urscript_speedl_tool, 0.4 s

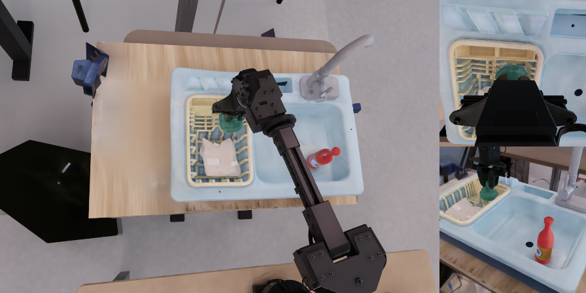R 142 633 222, 0 100 2, 99 0 12, 14. Camera 725, 17 96 24, 98 -18 0

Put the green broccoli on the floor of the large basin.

speedl(in_tool([0.000, -0.002, -0.070, 0.02, -0.01, 0.00]), a=5)
rq_move(255)
